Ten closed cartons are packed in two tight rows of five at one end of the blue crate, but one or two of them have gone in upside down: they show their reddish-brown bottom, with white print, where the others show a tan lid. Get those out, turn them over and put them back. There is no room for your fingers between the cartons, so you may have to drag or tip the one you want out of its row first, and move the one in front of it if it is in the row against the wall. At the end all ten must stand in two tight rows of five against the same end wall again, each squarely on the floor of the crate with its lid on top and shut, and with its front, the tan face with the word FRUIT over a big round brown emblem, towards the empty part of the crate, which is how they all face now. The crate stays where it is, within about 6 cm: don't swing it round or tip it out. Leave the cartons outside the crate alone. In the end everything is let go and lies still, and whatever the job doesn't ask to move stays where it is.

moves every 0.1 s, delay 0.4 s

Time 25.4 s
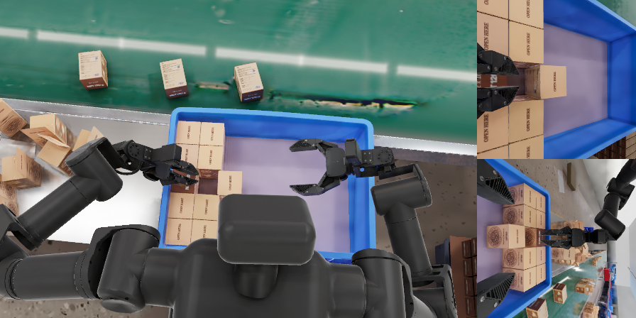C572 R537771336406534503503501600100e613760249 L477798335565576497495500400019e388727269

L497501499
hold
hold
hold
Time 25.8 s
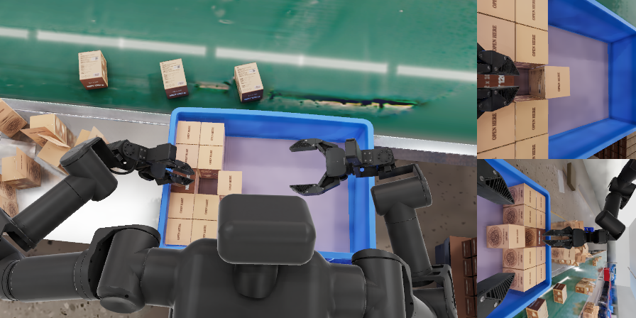C572 R537771336406534503503501600100e613760249 L474797335565576497495500400019e387725269

hold
hold
hold
hold
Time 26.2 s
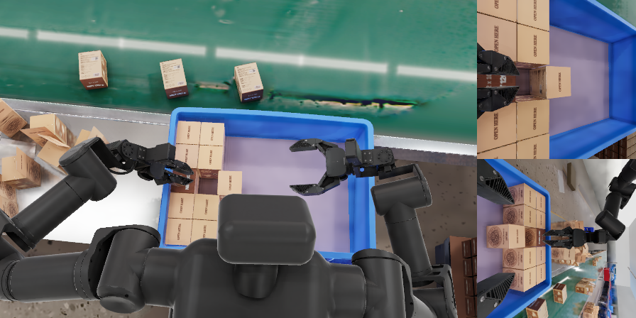C572 R537771336406534503503501600100e613760249 L474798335564576497495500400019e387725269

L498503500500501502500
L496505499500500503500
L496505501501500504500
L496505500501500504500
L497504500501500504500
L498504501
L500503501
L500504502
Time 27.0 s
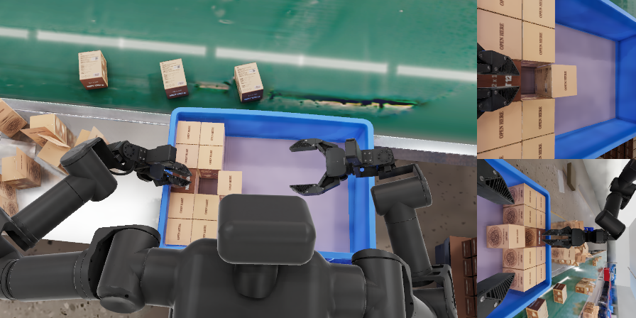C572 R537771336406534503503501600100e613760249 L472800335561579496495499400019e387724269

L500504503
L500500500
L500500500
hold
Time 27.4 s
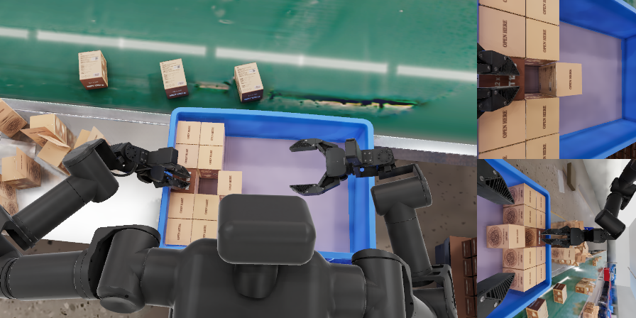C572 R537771336406534503503501600100e613760249 L471802334559581496494500400019e386723270

hold
L502502500
L504503499
L509501499
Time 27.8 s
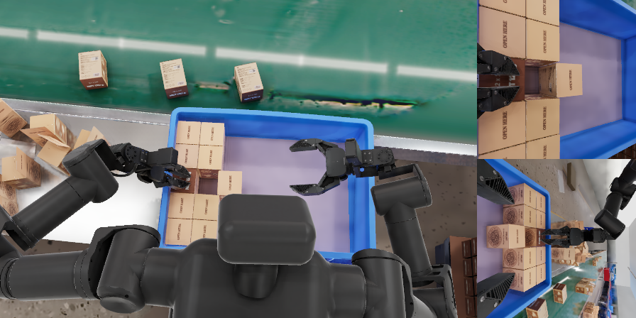C572 R537771336406534503503501600100e613760249 L471802334559581497495500400019e386724269

L512500499
L515500499
L516501499
L516502499
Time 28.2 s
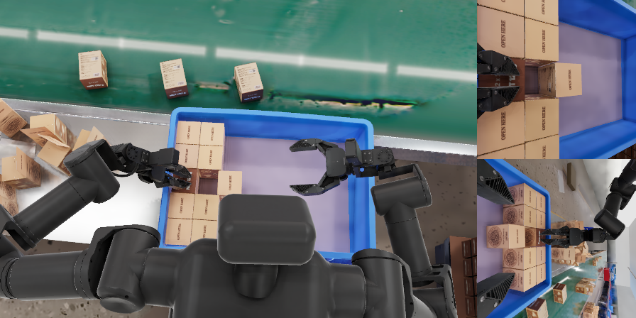C572 R537771336406534503503501600100e613760249 L472802334559581497494501400019e387725270

L516502499
L515503499
L514504499
L513505500
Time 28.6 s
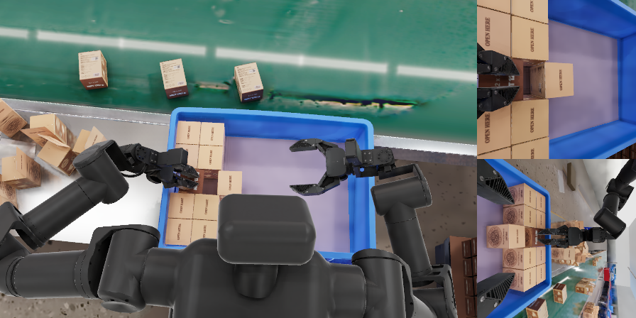C572 R537771336406534503503501600100e613760249 L478801334559581497495501400019e389729271

L513505500
L513505500
L513505500
L508483500499500508540
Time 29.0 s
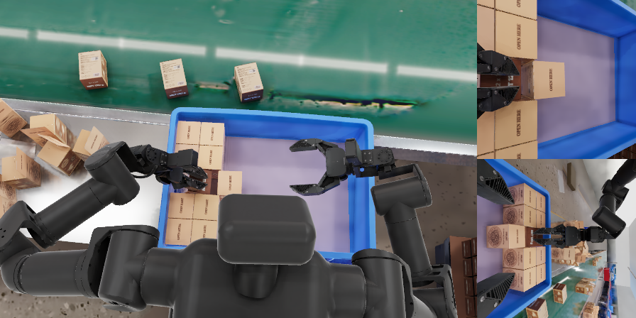C572 R537771336406534503503501600100e613760249 L484802334559581497495501400019e392734273

L503461501500500516540
L506465505503502510540
L508483505503502501540
L502498502501500500533
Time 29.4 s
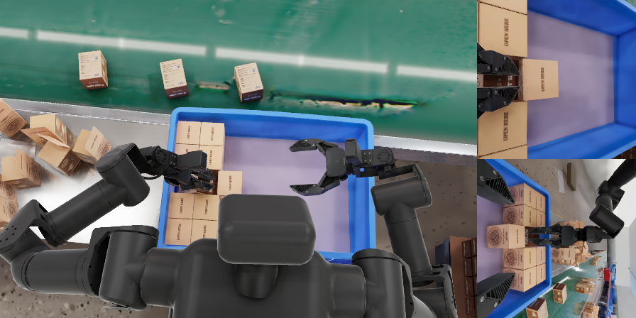C572 R537771336406534503503501600100e613760249 L488803333557582496495499400022e395739276

L501499502501500500522
L502498501501501500510
L502498501
L501499501
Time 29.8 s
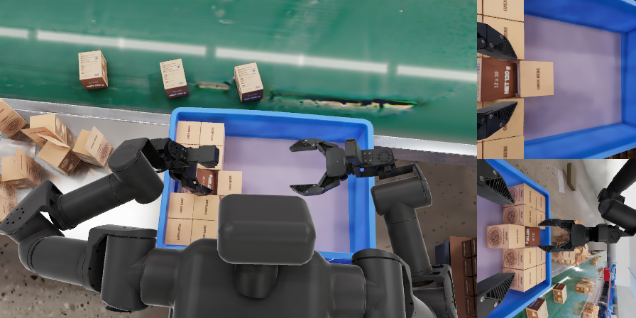C572 R537771336406534503503501600100e613760249 L489795333547588497495499400073e397739285

hold
hold
hold
R500500499 L488509502500499504500
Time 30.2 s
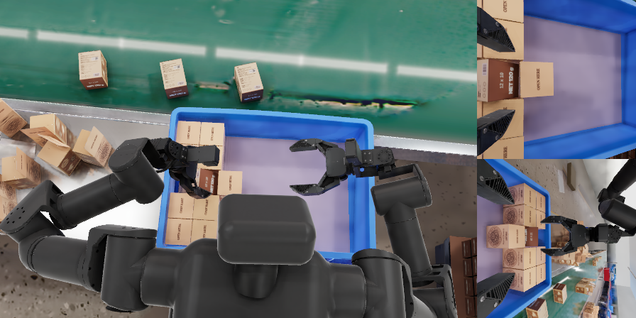C572 R537771336406534503503501600100e613760249 L489794333547588497494500400089e397738285

L476518504500499509500
L472520503500499510500
R500501499 L485517501500500505500
R500501498 L495517500
R500501498 L498513498499499501466
L498508496498499500466
R500500499 L499504498499500500472
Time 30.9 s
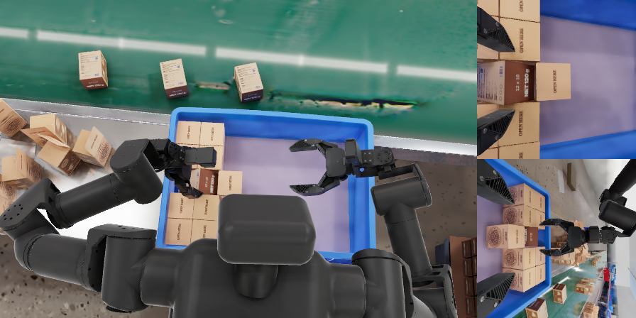C572 R537771336406534503503500600100e613760248 L482800335539592498495501400089e396736286

R500500499 L498504499500500501488
R500500498 L497504500500499501490
L496503500499499501490
R499500498 L496498500499499501490
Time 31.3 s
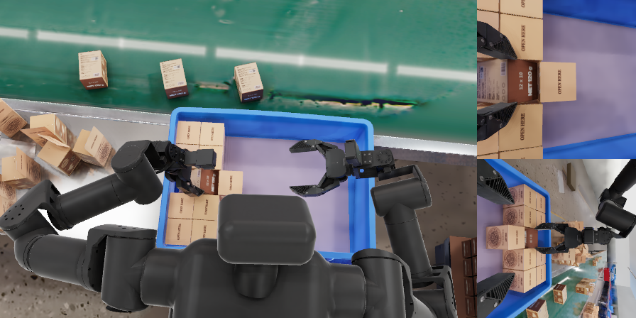C572 R537771335406534503503501600100e613760248 L482803335538592498495500400068e396737285

L496493500
R500501499 L513494500
R500501499 L529497500501500499490
L529498498
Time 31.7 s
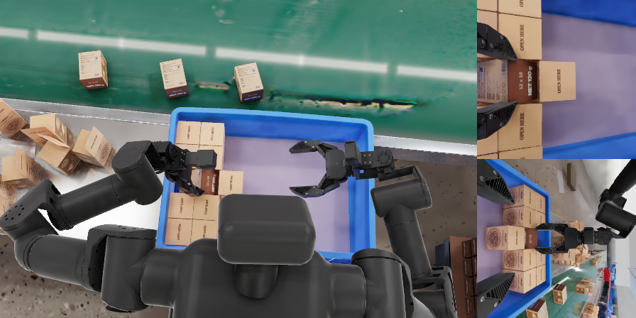C572 R536771335406534503503501600100e613759247 L482803335538592498494500400067e396737286

R500500499501501501500 L527498498
R500500498 L532499500500500499490
R499501498 L528499498
L526500499
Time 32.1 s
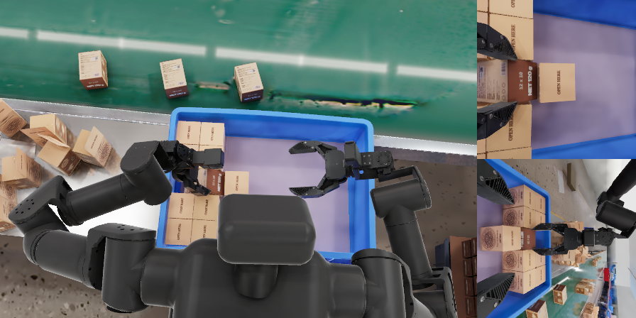C572 R536771335406534503503501600100e613759247 L488802334538592498495500400067e400740290

R499500499 L530500500
L527499499500501499490
L526499500
R500499499 L531500501500500499490
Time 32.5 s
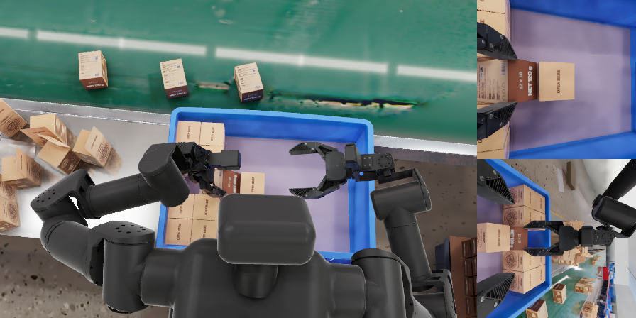C572 R536771334406534504504500600100e612760246 L499802334539592498495500400067e408746296

R500500499 L527499499
R500500499 L505497500
R499500499 L489494502
R499500499 L487480502500499494490
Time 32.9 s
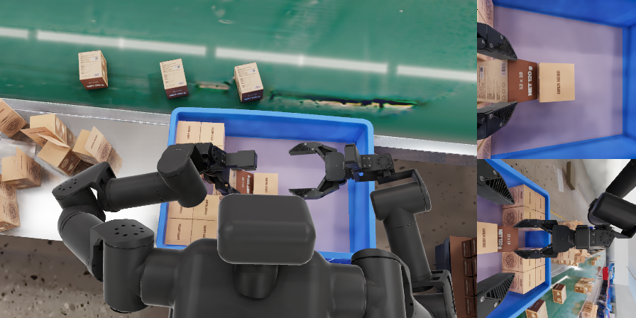C572 R536771334406534504504500600100e612760245 L510802333540592498495500400067e417749302

R500500498 L490468501500499488490
R500501498 L492476500499499490490
L495485499499499488490e487511462
L497487498499500484490e488515450
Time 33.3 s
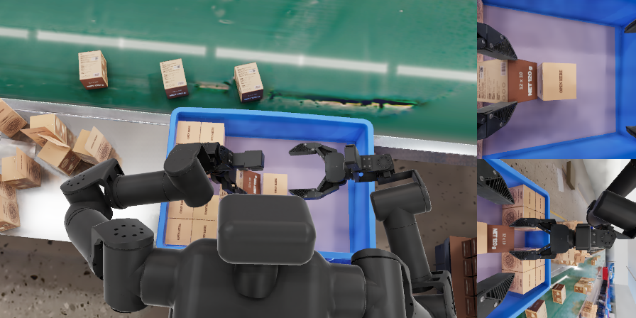C572 R536771334406534504504499600100e612760245 L513799333542591498495500400067e419750303

R499500499 L494489497498499482490
R499500498 L494489499498498482490
R499500498 L493490501498498483490
L494489500498498482490
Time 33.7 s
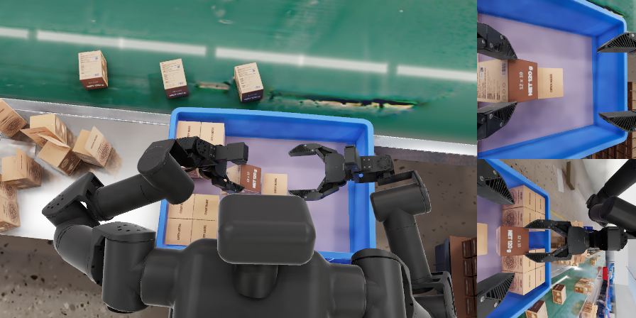C572 R536771333406534504504500600100e612760245 L511789333558582497494501400067e412752292

R500500499 L493489500498498482490
L493490499498499482490
R500500499 L492490500498499483490
R499500498 L492490500498499483490
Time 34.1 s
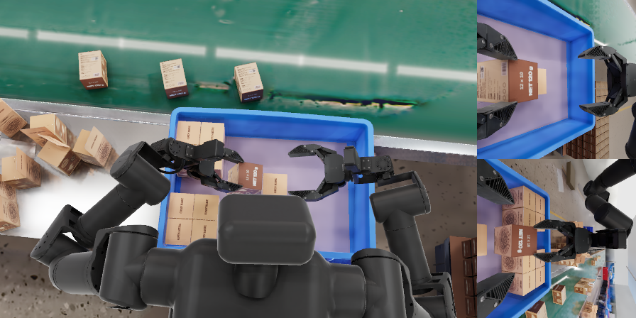C572 R536771333406534504504500600100e612760244 L511782333577564496494501400067e409756273

R500500499 L494495500498499490490
R500501499 L493499500498499491490
L492496499499500488490
R500501499500501500500 L491498499498499489490
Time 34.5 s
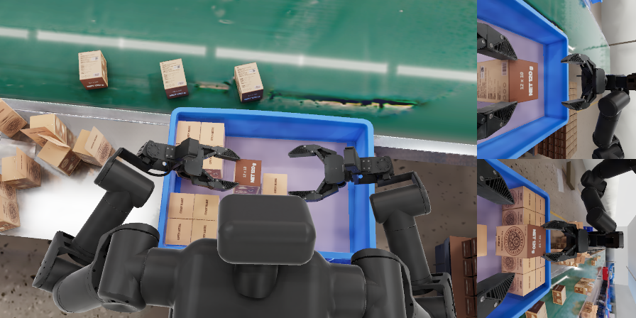C572 R536771332406534504504500600100e612759244 L509776333591541495494501400067e411758261

L494500500499499494490
L495500499499500495490
R500500499 L494499499499500493490
L493500500499499492490
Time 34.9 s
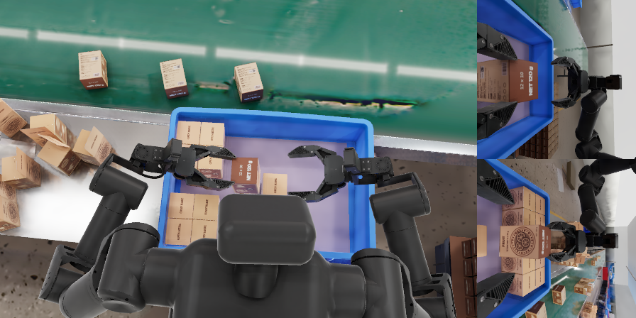C572 R536771332406534504504499600100e612759243 L507774333596527495494501400067e415760256

L493501499499499492490
R500500499 L494501499499500493490
L496501499499500497490
L498501500
